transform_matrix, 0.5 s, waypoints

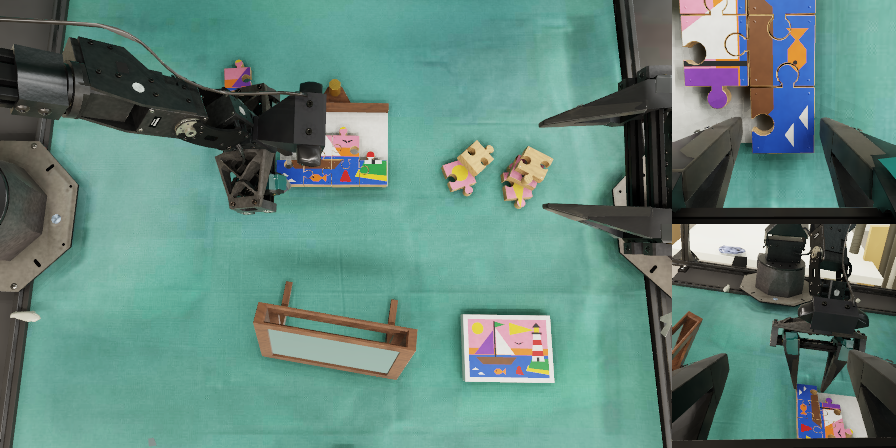R -3 -177 269, -2 100 -5, 99 3 16, 65. L 67 80 31, 0 -39 -92, -100 0 0, 41. Camera -133 8 664, 19 1 -98, 1 -100 0
right matrix: -0.163 0.986 -0.019 -0.003 0.041 0.026 0.999 -0.177 0.986 0.162 -0.045 0.269; gripper: 0.065
left matrix: -0.001 -1.000 0.000 0.067 -0.920 0.001 -0.393 0.080 0.393 0.000 -0.920 0.031; gripper: 0.041

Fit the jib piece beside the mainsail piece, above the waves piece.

right matrix: -0.163 0.987 -0.019 -0.003 0.042 0.026 0.999 -0.177 0.986 0.162 -0.046 0.269
left matrix: -0.248 -0.966 -0.069 0.092 -0.905 0.256 -0.339 0.092 0.345 -0.021 -0.938 0.047; gripper: 0.040
